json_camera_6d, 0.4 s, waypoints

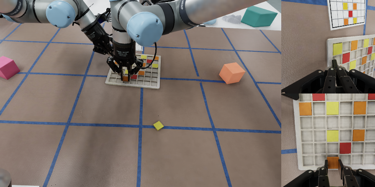R -60 -65 686, -4 67 75, 99 11 -4, 25. L -122 -175 794, 51 61 60, 85 -27 -45, 0. Camera 500, 3 -67 -75
{"right": {"position": [-0.060, -0.065, 0.686], "rotation": [0.107, -0.739, 0.665, 0.994, 0.105, -0.043], "gripper": 0.025}, "left": {"position": [-0.122, -0.175, 0.794], "rotation": [0.107, -0.744, 0.660, 0.851, -0.275, -0.448], "gripper": 0.000}}

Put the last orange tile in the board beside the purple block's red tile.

{"right": {"position": [-0.059, -0.061, 0.691], "rotation": [0.107, -0.738, 0.666, 0.994, 0.105, -0.043], "gripper": 0.000}, "left": {"position": [-0.122, -0.172, 0.794], "rotation": [0.107, -0.740, 0.664, 0.852, -0.276, -0.444], "gripper": 0.000}}
